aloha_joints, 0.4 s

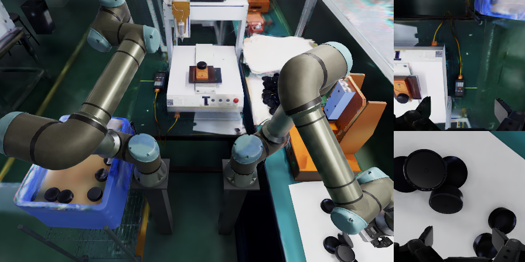R joints -56 -81 116 -117 -80 -83, -266 -607 98, 23 -5 -97, 87 45 19, 82. L joints 72 -126 111 -103 -82 -15, 377 271 436, 47 1 -88, 0 100 2, 88. Camera -562 -6 998, 64 0 -76, 1 -100 1
[1.259, -2.194, 1.943, -1.798, -1.423, -0.258, 1.00, -0.972, -1.408, 2.025, -2.035, -1.402, -1.441, 0.93]

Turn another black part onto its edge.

[1.259, -2.194, 1.943, -1.798, -1.423, -0.258, 1.00, -1.035, -1.367, 1.922, -1.925, -1.441, -1.422, 0.93]
